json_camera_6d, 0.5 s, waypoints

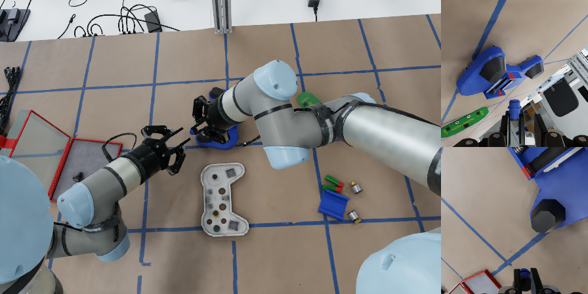R -61 -48 802, -54 24 81, 54 83 12, 13. L -99 -28 782, 57 -47 67, -54 -83 -12, 29. Camera 823, -6 -41 -91
{"right": {"position": [-0.061, -0.048, 0.802], "rotation": [0.646, -0.501, 0.576, 0.541, 0.833, 0.117], "gripper": 0.013}, "left": {"position": [-0.099, -0.028, 0.782], "rotation": [-0.615, 0.300, 0.730, -0.543, -0.832, -0.115], "gripper": 0.029}}

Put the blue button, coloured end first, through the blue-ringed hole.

{"right": {"position": [-0.057, -0.050, 0.669], "rotation": [0.820, -0.318, 0.477, 0.432, 0.889, -0.150], "gripper": 0.000}, "left": {"position": [-0.101, -0.028, 0.779], "rotation": [-0.616, 0.298, 0.729, -0.542, -0.832, -0.117], "gripper": 0.030}}
